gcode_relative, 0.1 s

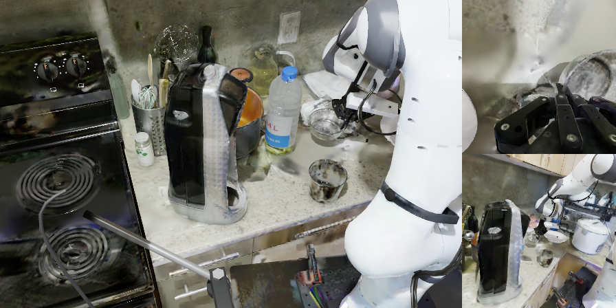R 548 -104 77, 12 15 -98, 24 96 17, 3. Camera -357 369 888, 71 -10 -70, -14 -99 1

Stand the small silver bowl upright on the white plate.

G91 G1 X0.2 Y0.6 Z-0.3 A0.0 B0.0 C0.0 S0.3
